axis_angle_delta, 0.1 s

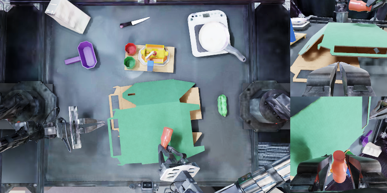R -138 -54 155, 55 47 -69, 16 75 64, 23. L -62 170 74, 12 -97 -19, -99 -12 3, 0. Camera 2 4 852, 4 1 -100, 0 -100 -1

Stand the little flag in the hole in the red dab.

right position: 1.8 2.9 1.7; rotation: 0.60 0.28 -0.75 12.5; gripper: 0.7
left position: 0.1 0.2 -0.3; rotation: 0.02 -0.83 -0.56 1.6
